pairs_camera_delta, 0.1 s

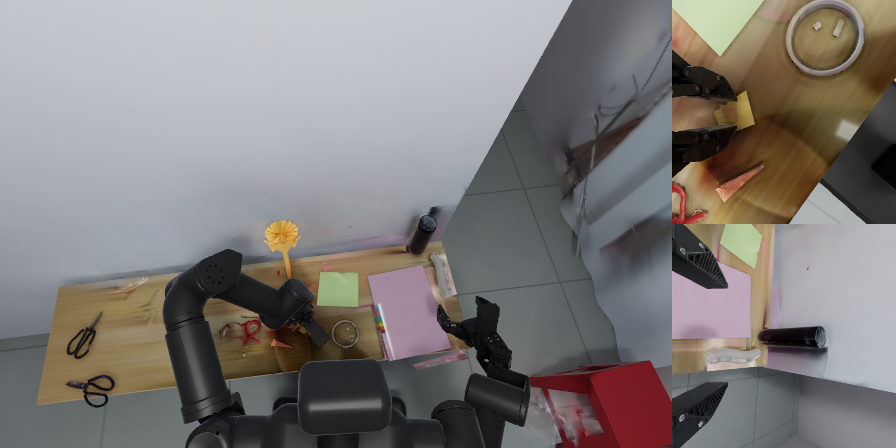R 354 219 1151, -18 -47 87, 98 -19 10, 108. L -117 331 1322, -3 43 90, -77 56 -30, 33. Camera 1353, -1 -44 -90

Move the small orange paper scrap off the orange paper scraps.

L: position x=+0 y=+3 z=+5 rotation rx=-0.1 ry=+0.1 rz=-0.1 grip=+1
